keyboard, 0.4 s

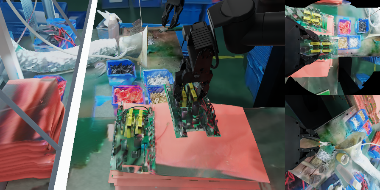R 127 692 1403, -31 86 -40, -80 -1 60, 38. L 144 581 684, 0 97 26, 100 -2 7, 57. Camera 800, 0 64 77, 100 0 0

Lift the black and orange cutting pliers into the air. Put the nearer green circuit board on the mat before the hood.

R> d13 r50 w12 q16 x38 L> a1 f3 w57 x41
